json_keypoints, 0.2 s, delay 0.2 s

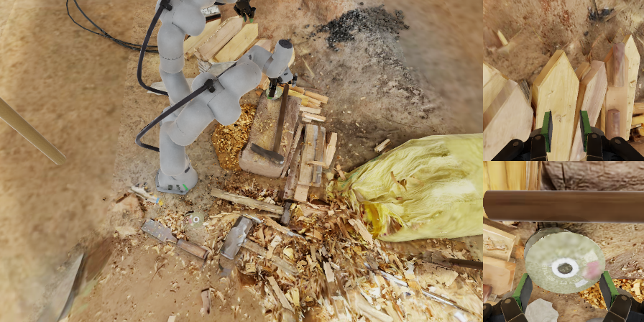R 493 220 174, -11 1 -99, -21 -98 1, 85. L 405 674 282, 29 7 -95, 81 -56 21, 37. Camera 260 -875 1524, 3 45 -89, 100 -7 0
{"right": {"points": [507.0, 218.8, 292.9, 504.4, 271.5, 173.0, 482.2, 168.8, 174.3]}, "left": {"points": [370.2, 666.2, 396.8, 428.3, 658.7, 288.2, 382.5, 690.2, 276.4]}}

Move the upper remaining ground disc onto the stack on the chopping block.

{"right": {"points": [508.3, 228.8, 278.9, 501.9, 280.1, 160.6, 481.8, 187.3, 159.6]}, "left": {"points": [370.2, 666.3, 396.9, 428.2, 658.8, 288.3, 382.7, 690.2, 276.6]}}
